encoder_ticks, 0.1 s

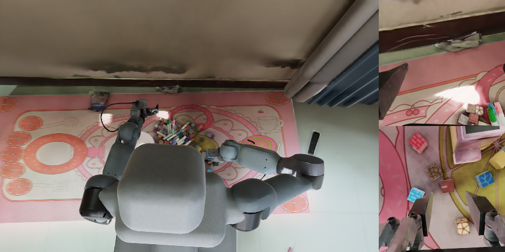R joints -23 37 -66 100 9 -31 -28, 246 -150 72, -1 26 -97, 100 8 1, 40. L joints 71 -72 -23 -102 -16 36 -1, 531 205 229, 79 -14 -60, -17 -99 0, 101. Camera -4 -48 1469, 31 2 -95, 6 -100 0
1781,2465,1298,3187,2150,1697,1732,40,2861,1223,1785,890,1870,2462,2042,101

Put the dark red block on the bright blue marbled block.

1803,2496,1267,3152,2107,1738,1699,40,2861,1223,1785,890,1870,2462,2042,101
